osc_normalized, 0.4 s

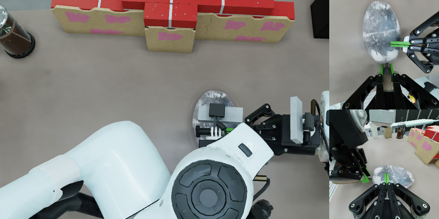R 402 -135 68, 18 91 -38, 98 -20 -2, 0. L 329 -104 58, 12 -21 -97, -9 -98 20, 23. Camera 300 5 650, 27 0 -96, -5 -100 -1

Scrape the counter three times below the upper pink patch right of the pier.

[-0.006, 0.011, -0.117, 0.000, 0.000, 0.000, 0.99, 0.004, -0.031, -0.081, 0.000, 0.000, 0.000, 1.00]
